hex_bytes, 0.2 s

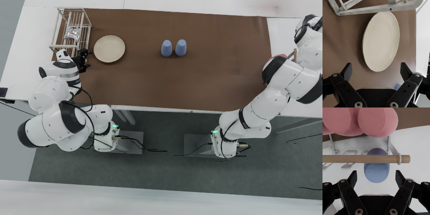R 863 989 630, 11 99 -7, 21 5 98, 78. L -454 1043 654, 38 65 65, 32 -76 57, 87. Camera 1168, 0 95 30, 100 0 0

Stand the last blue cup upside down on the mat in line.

7FE7FD8448008008001CA800800800800800800001
